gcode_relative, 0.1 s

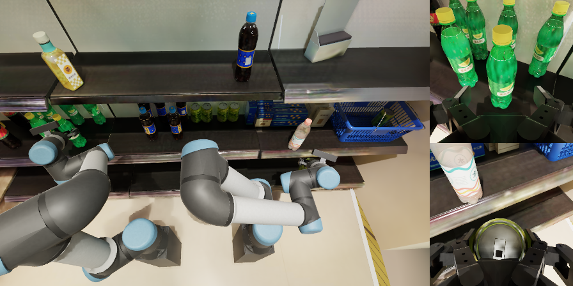R 283 -519 102, 60 -29 -75, -43 -90 0, 63. L 435 650 191, 74 36 -57, 44 -90 1, 85. Camera -168 -19 960, 57 -4 -82, -5 -100 2

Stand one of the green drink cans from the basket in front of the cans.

T1 G91 G1 X3.5 Y2.7 Z0.2 A0.3 B0.3 C0.5 S22.5
T2 G91 G1 X0.0 Y0.0 Z0.0 A0.0 B0.0 C0.0 S85.0
